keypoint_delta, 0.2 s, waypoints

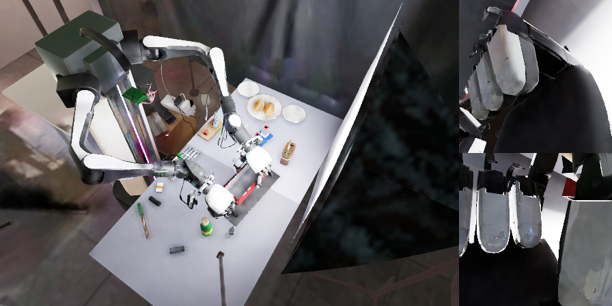R -28 1086 479, 33 88 34, -76 3 64, 18, tips 34 91 71, 35 46 75, 22 74 4, 40 70 -7, 51 71 -24. L 80 1078 608, -47 72 -51, 76 4 -65, 81, tips 30 -121 86, 32 -14 90, 20 -70 21, 33 -71 6, 48 -69 -7. Camera 1161, 0 83 56, 100 0 0

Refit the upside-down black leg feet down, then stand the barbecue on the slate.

R499503499486501516513499493t500500500i500500500 L499501500512503491488501513t499496500i499504500
